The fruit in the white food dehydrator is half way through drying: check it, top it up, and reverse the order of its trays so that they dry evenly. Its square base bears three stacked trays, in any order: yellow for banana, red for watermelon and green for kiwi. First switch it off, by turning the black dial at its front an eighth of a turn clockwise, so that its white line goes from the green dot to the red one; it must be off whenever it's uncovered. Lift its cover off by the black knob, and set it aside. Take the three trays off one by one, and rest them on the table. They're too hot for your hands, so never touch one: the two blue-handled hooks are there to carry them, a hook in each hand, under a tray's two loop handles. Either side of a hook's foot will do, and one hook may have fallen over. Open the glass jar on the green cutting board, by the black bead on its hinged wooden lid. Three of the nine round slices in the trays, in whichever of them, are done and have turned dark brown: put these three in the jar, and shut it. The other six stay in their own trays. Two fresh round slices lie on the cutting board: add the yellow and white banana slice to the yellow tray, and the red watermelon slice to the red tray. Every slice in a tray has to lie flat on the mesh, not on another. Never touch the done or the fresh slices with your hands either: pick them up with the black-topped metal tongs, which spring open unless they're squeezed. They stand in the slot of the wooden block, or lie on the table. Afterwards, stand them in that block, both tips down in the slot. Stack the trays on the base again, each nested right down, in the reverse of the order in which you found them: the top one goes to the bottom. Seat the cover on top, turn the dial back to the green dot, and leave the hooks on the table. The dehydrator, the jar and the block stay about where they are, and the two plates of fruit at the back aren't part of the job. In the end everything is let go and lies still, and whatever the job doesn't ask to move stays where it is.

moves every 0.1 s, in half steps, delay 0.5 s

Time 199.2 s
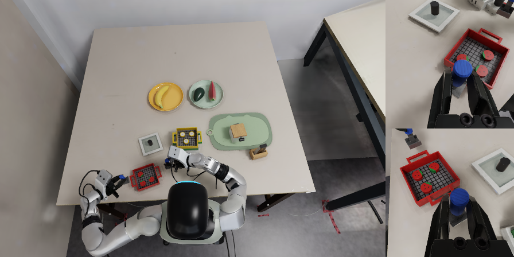C561 R463749337414549513516503599018e541732310 L421751320555548568578500437018e419712253

L496502498
hold
hold
hold
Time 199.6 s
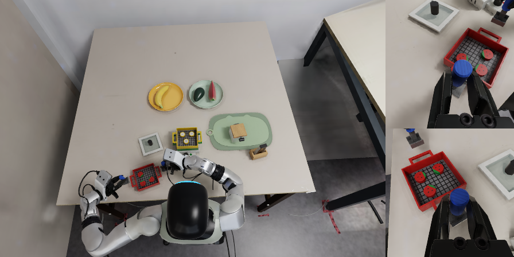C561 R460751335414550512515503599018e538733310 L421751320555548568578500437018e419712253

hold
R500514500 L498516494498500502490
R500530500502502498490 L495530490
R500548500 L495546490
